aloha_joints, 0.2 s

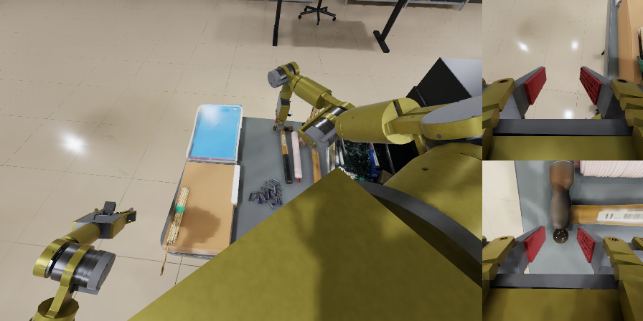R joints -50 73 -101 44 16 -76 -57, 577 -650 36, 12 -8 -99, -79 59 -15, 50. L joints -95 -97 148 -107 24 86 -15, 510 136 143, 59 -16 -79, -54 -81 -23, 53. Torso joints 295. Base. Head -35 54. Camera 51 -38 823, 47 -34 -81, -58 -81 0
[-1.653, -1.692, 2.577, -1.868, 0.422, 1.508, -0.270, 0.64, -0.878, 1.270, -1.764, 0.769, 0.282, -1.322, -1.001, 0.60, 0.295, 0.000, 0.000, 0.000, -0.619, 0.950]

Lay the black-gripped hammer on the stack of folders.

[-1.653, -1.692, 2.577, -1.868, 0.422, 1.508, -0.270, 0.64, -0.863, 1.277, -1.780, 0.694, 0.288, -1.264, -1.008, 0.61, 0.295, 0.000, 0.000, 0.000, -0.618, 0.949]
